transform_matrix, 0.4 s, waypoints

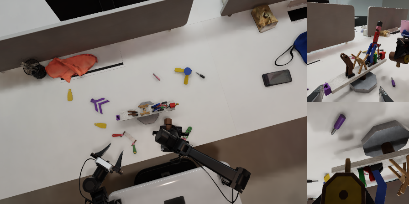R 332 -66 145, 52 -3 -86, 30 94 15, 36. L 287 205 210, 70 -72 -3, -72 -70 1, 64. Camera 277 27 1353, 16 -4 -99, -26 -97 0
right matrix: -0.804 0.296 0.515 0.332 0.328 0.944 -0.030 -0.066 -0.495 0.145 -0.856 0.145; gripper: 0.036
left matrix: 0.028 -0.716 0.698 0.287 -0.018 -0.699 -0.715 0.205 0.999 0.007 -0.033 0.210; gripper: 0.064

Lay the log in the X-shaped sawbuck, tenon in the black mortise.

right matrix: -0.696 0.046 0.717 0.346 0.034 0.999 -0.031 0.009 -0.718 0.003 -0.696 0.203; gripper: 0.000
left matrix: 0.027 -0.716 0.698 0.287 -0.019 -0.699 -0.715 0.205 0.999 0.006 -0.033 0.210; gripper: 0.066
